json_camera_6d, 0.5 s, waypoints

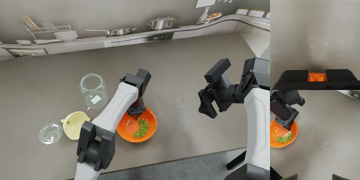R 258 51 711, -47 4 88, 70 -59 40, 74. L 3 125 889, -3 43 90, 98 -15 11, 2. Camera 824, 0 -58 -82
{"right": {"position": [0.258, 0.051, 0.711], "rotation": [-0.531, -0.810, -0.250, 0.705, -0.586, 0.400], "gripper": 0.074}, "left": {"position": [0.003, 0.125, 0.889], "rotation": [-0.184, -0.890, 0.417, 0.982, -0.154, 0.106], "gripper": 0.002}}

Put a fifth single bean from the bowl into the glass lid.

{"right": {"position": [0.258, 0.051, 0.711], "rotation": [-0.531, -0.809, -0.251, 0.704, -0.586, 0.400], "gripper": 0.074}, "left": {"position": [0.000, 0.097, 0.849], "rotation": [-0.186, -0.926, 0.330, 0.982, -0.160, 0.104], "gripper": 0.000}}
